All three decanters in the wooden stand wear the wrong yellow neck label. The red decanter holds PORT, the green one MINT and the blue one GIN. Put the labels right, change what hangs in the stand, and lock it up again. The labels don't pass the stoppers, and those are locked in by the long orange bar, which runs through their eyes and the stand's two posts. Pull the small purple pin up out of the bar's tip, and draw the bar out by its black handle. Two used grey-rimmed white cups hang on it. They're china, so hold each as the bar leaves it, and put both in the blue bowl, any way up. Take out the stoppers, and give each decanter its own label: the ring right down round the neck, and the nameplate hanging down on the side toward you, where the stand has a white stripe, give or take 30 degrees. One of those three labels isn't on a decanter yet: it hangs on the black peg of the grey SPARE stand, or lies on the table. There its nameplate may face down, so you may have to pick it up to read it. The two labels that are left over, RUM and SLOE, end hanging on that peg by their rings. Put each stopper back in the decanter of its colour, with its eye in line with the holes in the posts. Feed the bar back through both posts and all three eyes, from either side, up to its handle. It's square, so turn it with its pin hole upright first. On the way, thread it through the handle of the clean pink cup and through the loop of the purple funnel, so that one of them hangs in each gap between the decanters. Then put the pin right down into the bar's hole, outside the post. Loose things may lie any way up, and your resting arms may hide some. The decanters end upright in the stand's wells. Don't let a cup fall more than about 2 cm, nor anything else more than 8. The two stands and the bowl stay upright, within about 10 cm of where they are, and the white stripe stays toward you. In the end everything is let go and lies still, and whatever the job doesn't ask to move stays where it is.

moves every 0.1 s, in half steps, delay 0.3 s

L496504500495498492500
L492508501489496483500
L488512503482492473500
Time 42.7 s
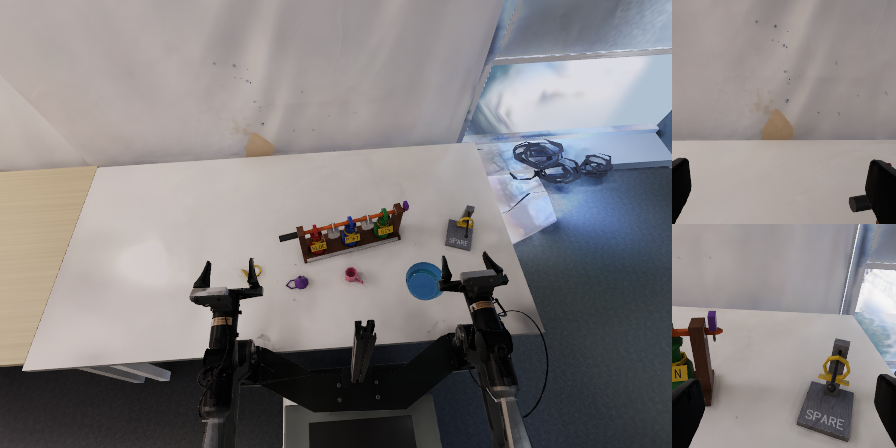C559 R582705348489520597598483514099 L434695340495494600600501505099

L484512503479490462500
L484514505477488458500
L484518505477486456500
L484520505477484454500
L485522507479484454500
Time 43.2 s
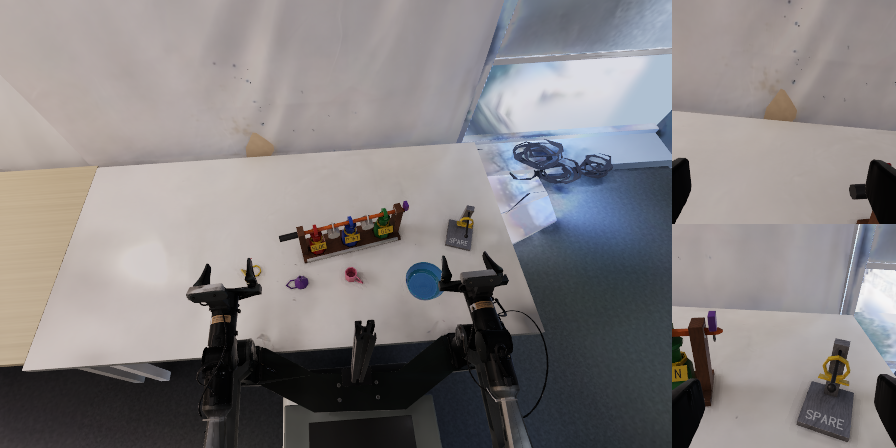C559 R582705348489520597598483514099 L432698340491505599599490510099

L487522507479482454500
L489522507481482454500
L489524509481482454472
L491526509481482454472
L491526511483480455485
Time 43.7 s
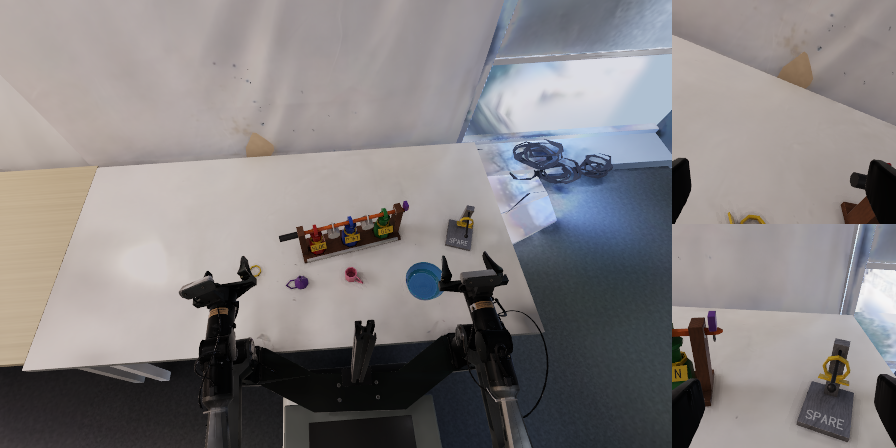C559 R582705348489520597598483514099 L429704341484525595591466524099

L491524511483480455500
L493526512483480457500
L493526512483480457500
L493526512483480457500
L495526512483478457500
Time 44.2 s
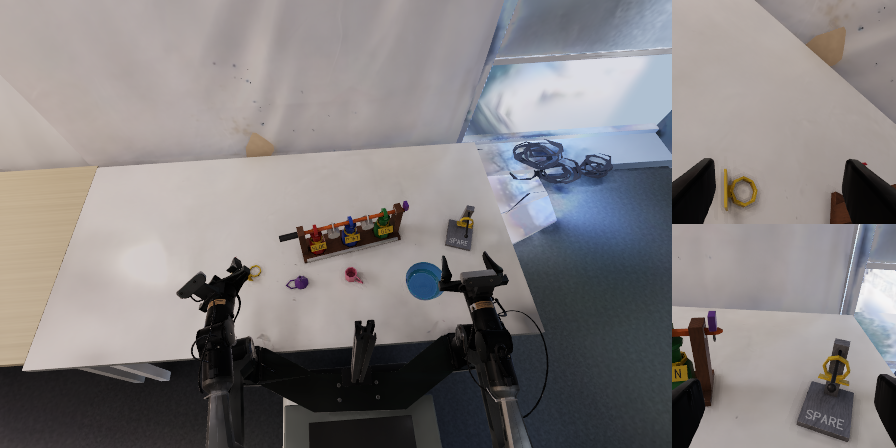C559 R582705348489520597598483514099 L427710342481543588573446542072

L497526514483480457500
L497528514483480459500
L497528514485480459500
L497528514485480459500
L497526514485478459500
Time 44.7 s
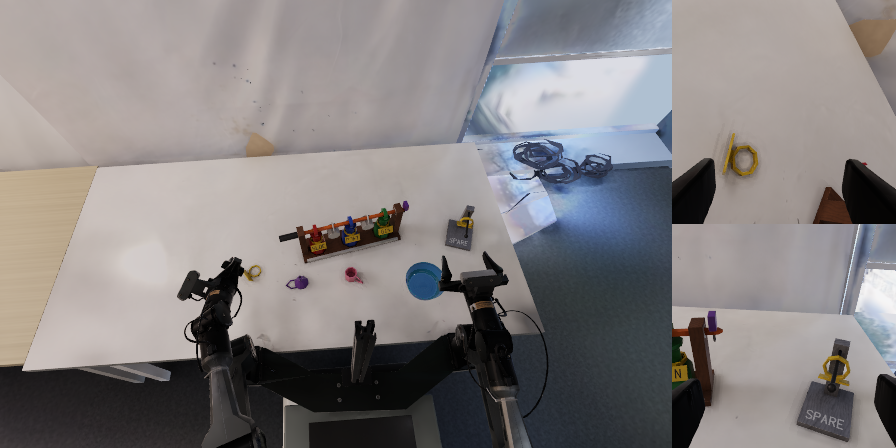C559 R582705348489520597598483514099 L425716344483560578548436560072

L497526514483478459500
L499528516483478459500
L499528516483478459500
L499528516483478459500
L499528514485478459500
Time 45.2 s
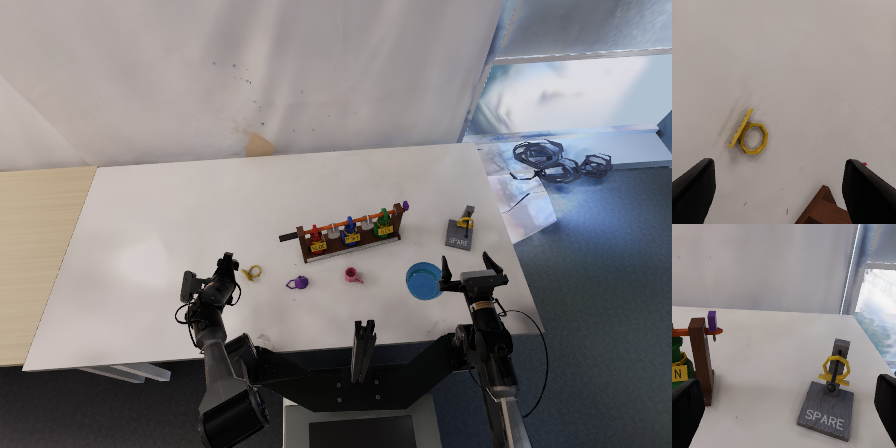C559 R582705348489520597598483514099 L424723346490573567520435574072

L499528514485476457500
L499528516485476457500
L499528516483476457500
L499530516483476457500
L501530516483476457500
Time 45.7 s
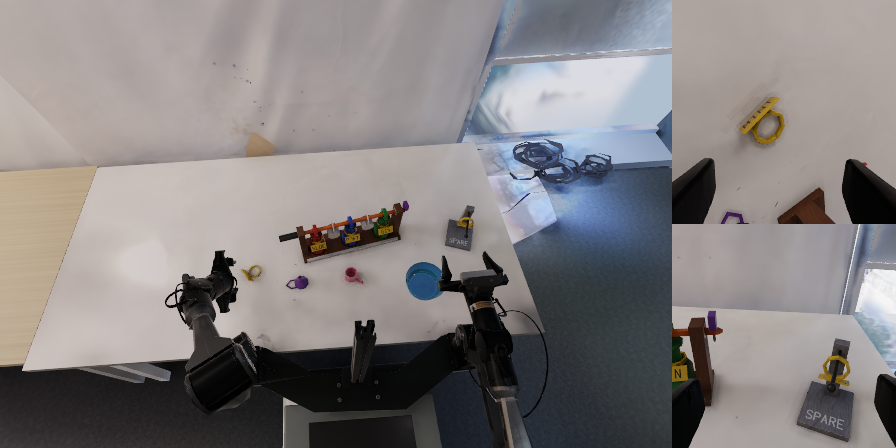C559 R582705348489520597598483514099 L423730348502583556491444583072

L501530516485478457500
L501530516485476457500
L499530516485476457500
L499530516485476457500
L499528516487476459500
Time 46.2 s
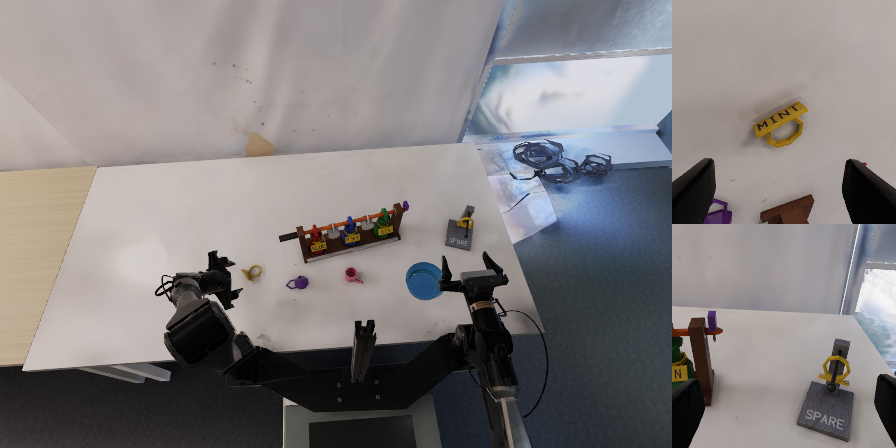C559 R582705348489520597598483514099 L422738350518587546465462586072

L501518514492482469500
L501514514494484473500
L501514512494486475500
L501514512494486475500
L501512512494488477500
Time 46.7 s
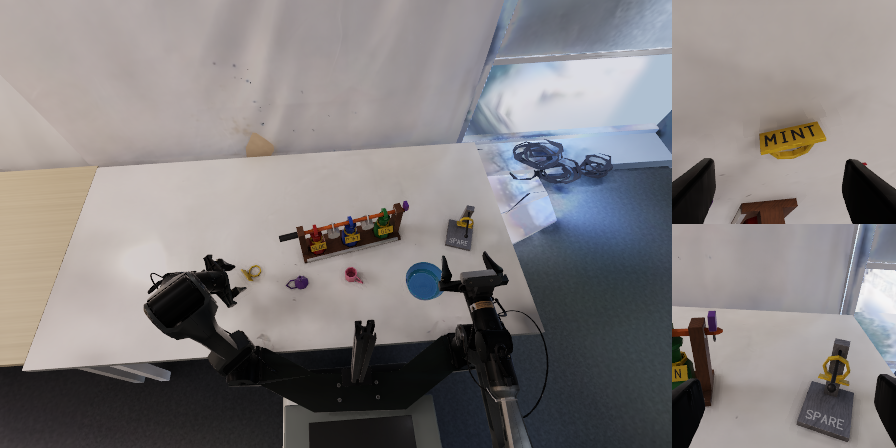C559 R582705348489520597598483514099 L421744352533585541446482582072

L501510512494488477500
L501510512494488477500
L501510510496488478500
L501504510497490484500
L501498508499494490500
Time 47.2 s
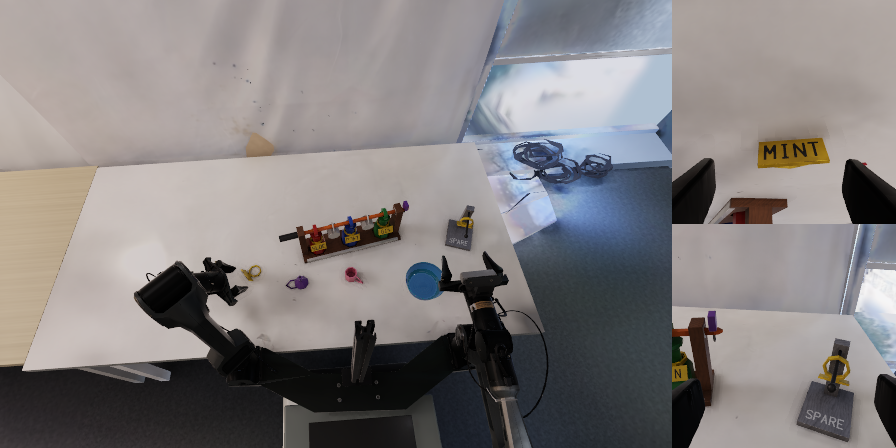C559 R582705348489520597598483514099 L421748353541583539439494579072

L501496508501496492500
L501496508500496494500
L502496506500496494500
L502496506502496494500
L502496506
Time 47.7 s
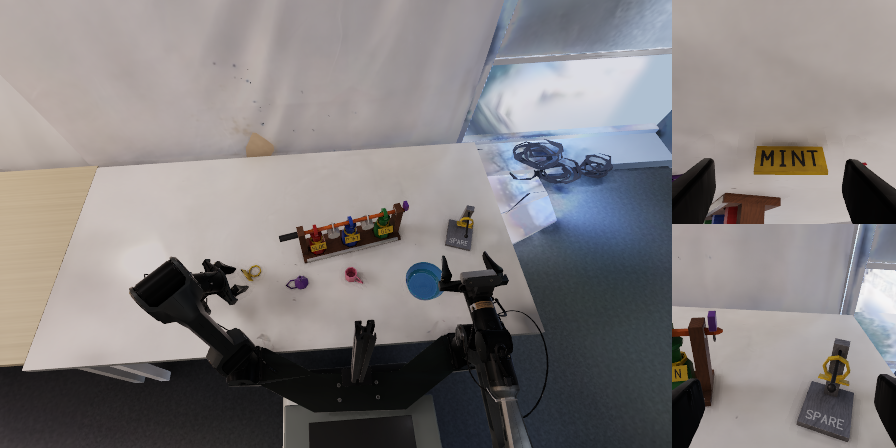C559 R582705348489520597598483514099 L421750353545581538436499577072

L500498504
hold
hold
hold
hold
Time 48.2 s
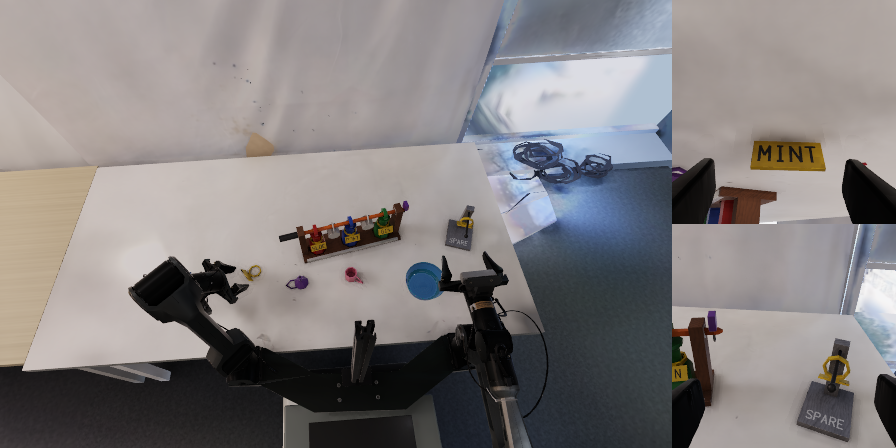C559 R582705348489520597598483514099 L421749354546579540434501575072

L503502510500504502500
L505506518498508504500
L510514521498506504500
L517522517
L517528513
L515532513
L512524507
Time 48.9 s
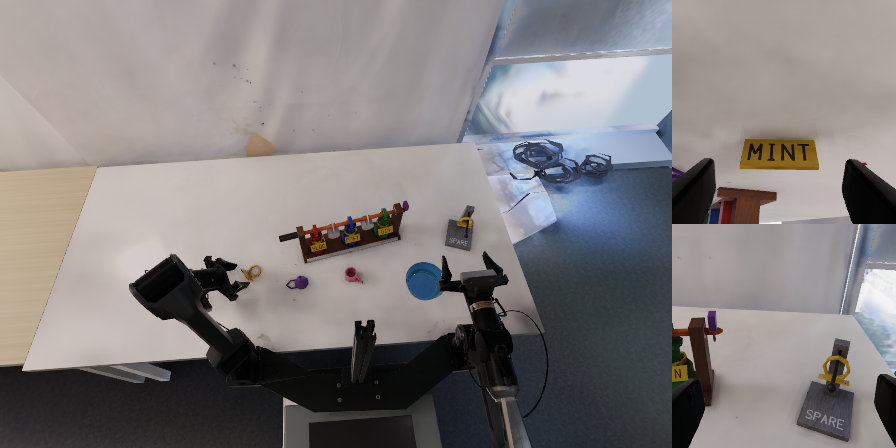C559 R582705348489520597598483514099 L422750356547579539436500577072

L508516501
L506510494498502502495
L505508492498502502495
L505508492498502502491
L505508492496500502491
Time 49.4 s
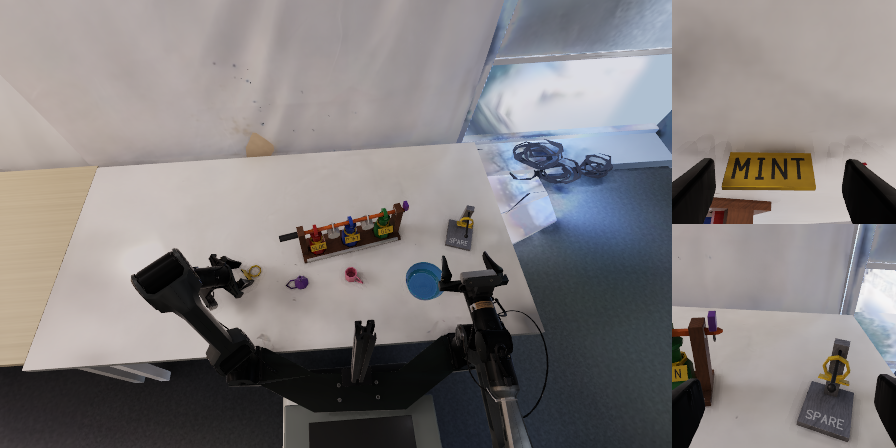C559 R582705348489520597598483514099 L423753359546580539436500577071

L505506492496500502491
L504504494498500500491
L502502496498500500491
L500500498500500500491
L500500500500500500491
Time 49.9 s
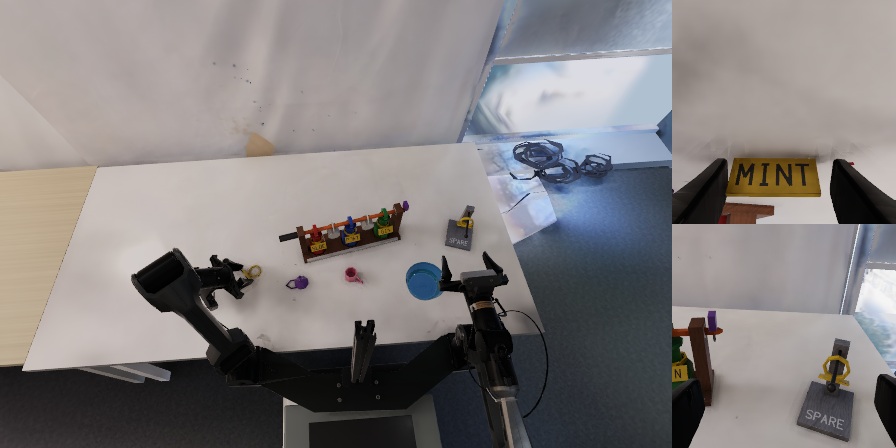C559 R582705348489520597598483514099 L424754359546580538436500577056

L500500500500500500491
L500500500500500500491
L500500500500500500495
L500500500500500500495
L500484500500500500495
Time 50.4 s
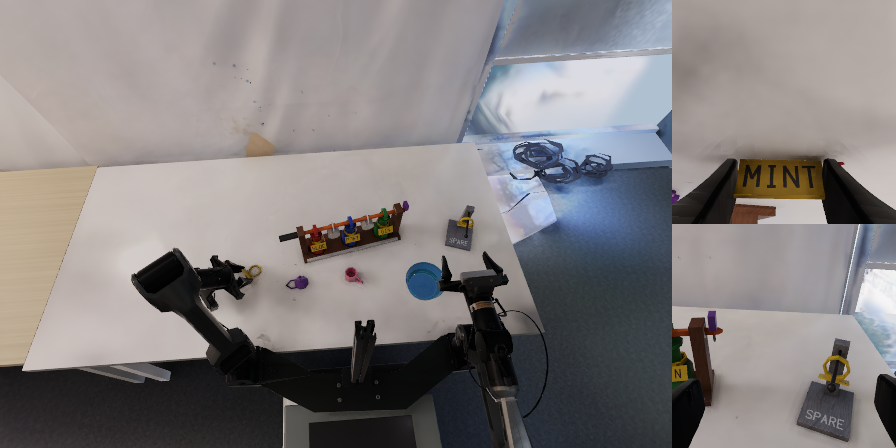C559 R582705348489520597598483514099 L424754359546580538436500577047

L500470500500500500506
L500456500
L502450500
L502460502
L500474504
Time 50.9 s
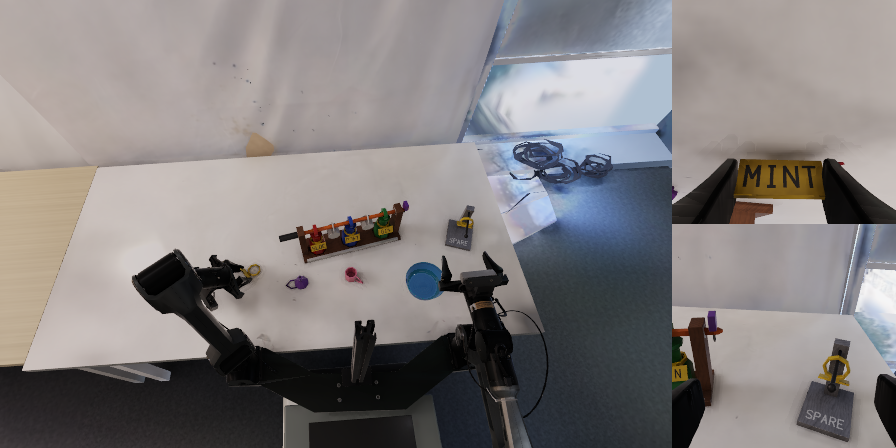C559 R582705348489520597598483514099 L424753358545581538435500576047

L498484506
L496488506
L496488506
L496488506
L498490506
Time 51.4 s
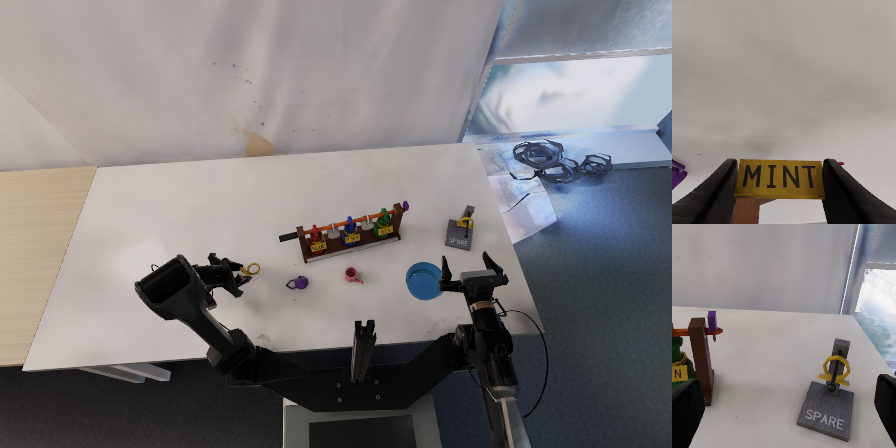C559 R582705348489520597598483514099 L424749358546581537435502576047

L498494504
hold
hold
hold
hold
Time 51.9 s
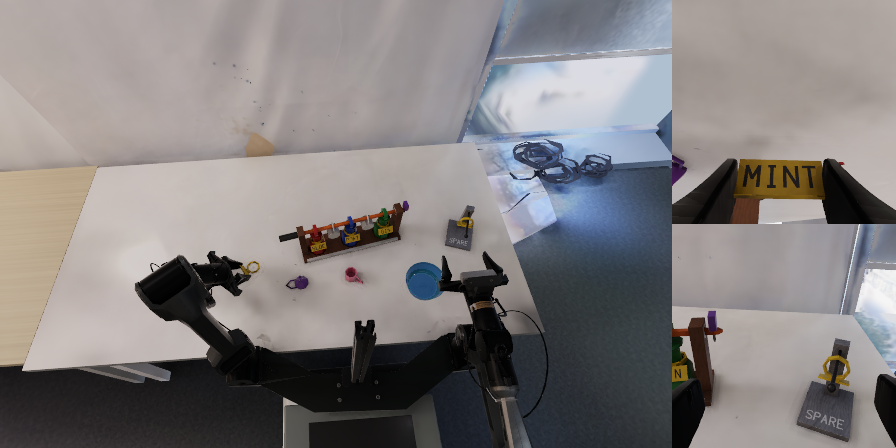C559 R582705348489520597598483514099 L424747359546580538436500577047

L506498502502504504500
L510496503504506506500
L514496503505508508500
L516498503505510510500
L512502501503508508500
L508506499502504506500
L504508496
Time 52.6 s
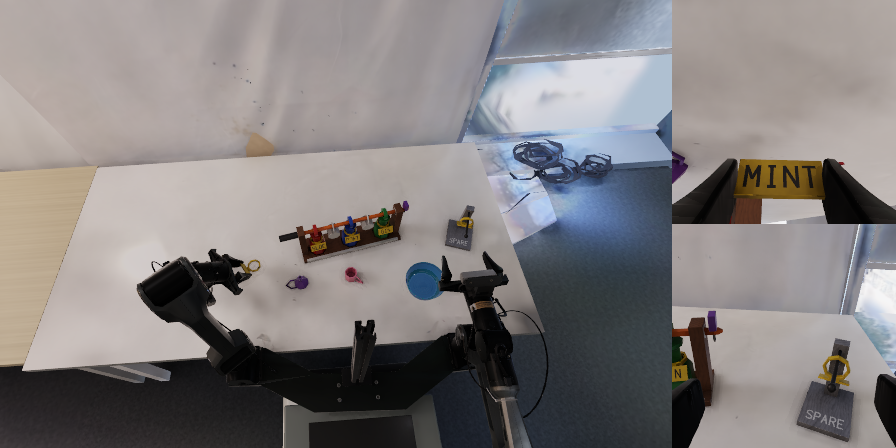C559 R582705348489520597598483514099 L425745359545581538439497579047

L502508494
L502506496
L502506496
L502506498
L502504498
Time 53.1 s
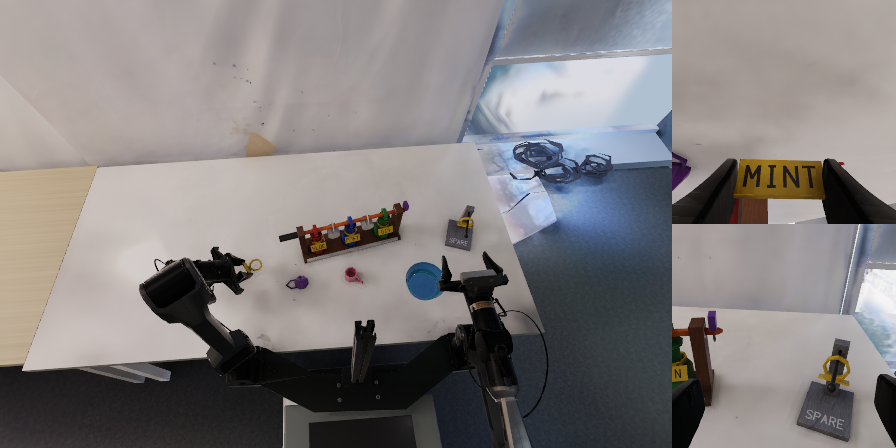C559 R582705348489520597598483514099 L426745360544581538441494581047

hold
hold
hold
L518494503503510510500
L536488507509522519500
